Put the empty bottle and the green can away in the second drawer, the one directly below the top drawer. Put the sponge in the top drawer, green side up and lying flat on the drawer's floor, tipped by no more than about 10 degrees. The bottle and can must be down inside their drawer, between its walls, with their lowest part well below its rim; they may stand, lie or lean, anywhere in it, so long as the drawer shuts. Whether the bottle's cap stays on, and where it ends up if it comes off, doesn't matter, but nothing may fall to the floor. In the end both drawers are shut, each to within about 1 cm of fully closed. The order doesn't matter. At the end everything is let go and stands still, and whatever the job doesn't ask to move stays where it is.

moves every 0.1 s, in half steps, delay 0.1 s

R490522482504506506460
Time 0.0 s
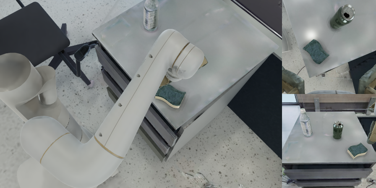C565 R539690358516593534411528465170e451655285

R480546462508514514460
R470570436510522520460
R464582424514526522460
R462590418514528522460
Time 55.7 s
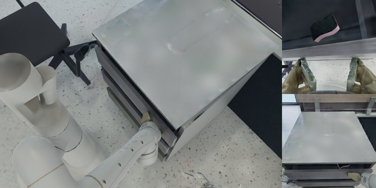C565 R518779343519577561446456572093e443662271

R474470478500500500540
R458460464500500500540
R452456462500500500540
R458462464498502500532
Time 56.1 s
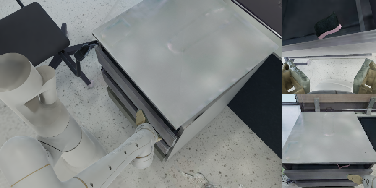C565 R511772339519576562446456571154e434660271

R468470472498502500515
R478486484
R488498492
R492504498
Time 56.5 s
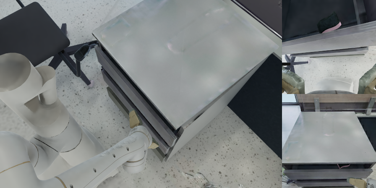C565 R508767335521576561446457572169e425658273

R492504498
R492506498
R494504498
R494502498
hold
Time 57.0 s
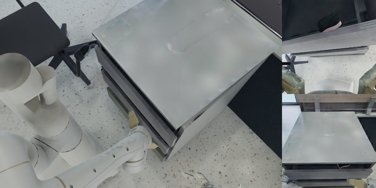C565 R507768335520576561446456572169e424658273

hold
hold
hold
hold
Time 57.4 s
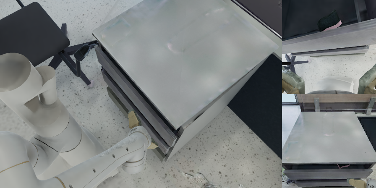C565 R507768335520577561446456572169e424658273

hold
hold
hold
hold
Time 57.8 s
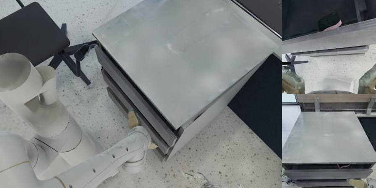C565 R507768335520577561446456572169e424658273

hold
hold
hold
hold
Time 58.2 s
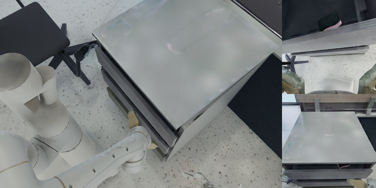C565 R507768335520577561446456572169e424658273

done
